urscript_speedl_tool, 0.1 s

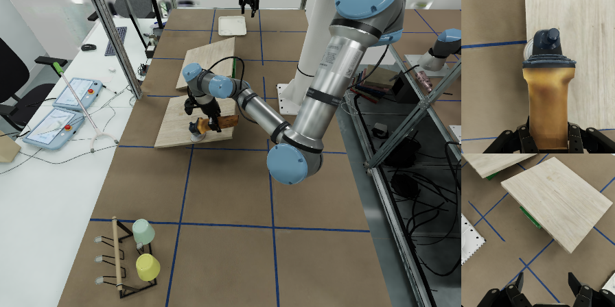R 98 707 1542, -5 98 -17, -67 9 74, 83. L -61 832 739, 29 96 -2, 9 -1 100, 55. Camera 1000, -1 82 57, 100 1 0

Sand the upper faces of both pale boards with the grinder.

speedl(in_tool([0.000, 0.000, 0.000, 0.00, 0.00, 0.00]), a=5) # right
rq_move(14) # right
speedl(in_tool([0.050, 0.000, -0.001, 0.00, 0.00, 0.00]), a=5) # left
rq_move(212) # left
